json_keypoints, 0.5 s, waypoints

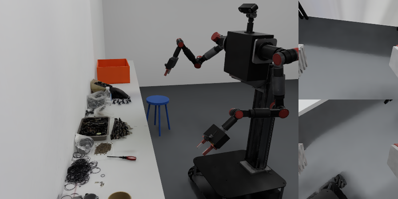R 422 -599 277, 31 -26 -91, -63 -77 1, 70. L 548 396 81, 75 2 -67, 0 -100 -2, 70. Base. Camera 1190 1590 872, -25 -91 -34, -96 26 0
{"right": {"points": [384.5, -568.0, 387.1, 450.3, -564.7, 277.2, 393.3, -634.3, 277.8]}, "left": {"points": [458.5, 393.9, 160.4, 548.1, 350.7, 79.5, 548.1, 440.7, 81.6]}, "base": [0.0, 0.0, 0.000]}

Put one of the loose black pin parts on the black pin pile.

{"right": {"points": [384.7, -567.4, 386.7, 450.6, -564.1, 276.8, 393.8, -633.9, 277.5]}, "left": {"points": [458.6, 393.7, 160.3, 548.1, 350.4, 79.5, 548.2, 440.4, 81.5]}, "base": [24.9, 3.5, 0.037]}
